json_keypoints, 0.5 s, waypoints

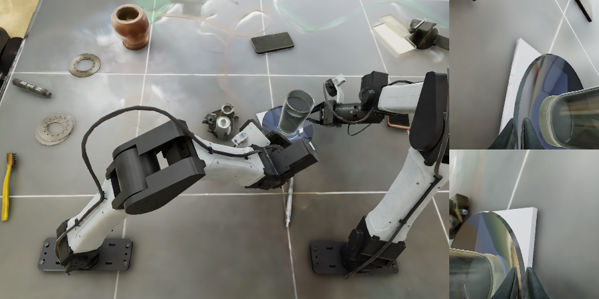R 388 -240 30, 27 80 -53, 36 -60 -72, 7. L 305 -126 36, 83 -11 -55, 39 -58 71, 7. Camera -84 25 720, 46 -4 -89, 1 -100 4
{"right": {"points": [355.5, -336.3, 93.8, 383.3, -231.7, 40.1, 393.2, -248.1, 20.4]}, "left": {"points": [205.6, -113.0, 101.4, 310.5, -133.8, 45.4, 300.1, -118.4, 26.5]}}

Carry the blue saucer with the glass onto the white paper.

{"right": {"points": [354.0, -333.7, 94.5, 381.9, -229.7, 40.4, 390.3, -242.8, 24.3]}, "left": {"points": [209.8, -112.2, 101.2, 313.9, -129.4, 43.1, 305.2, -116.6, 27.8]}}
